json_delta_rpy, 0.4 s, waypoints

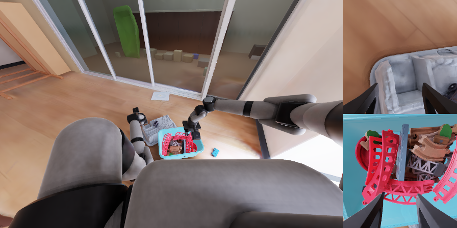R 408 -52 226, -13 10 -99, -8 99 12, 36. L 580 304 146, 58 7 -81, 34 -93 16, 48. Base. Camera 62 58 772, 70 0 -72, 0 -100 -1

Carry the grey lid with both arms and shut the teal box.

{"right": {"position": {"x": -4.3, "y": 40.1, "z": 1.4}, "rotation": {"roll": 0.5, "pitch": -0.3, "yaw": 2.0}}, "left": {"position": {"x": 12.9, "y": 14.0, "z": -28.1}, "rotation": {"roll": -0.2, "pitch": 0.2, "yaw": -0.4}}, "base": {"forward": 0.0, "left": 0.0, "turn_left": 0.1}}
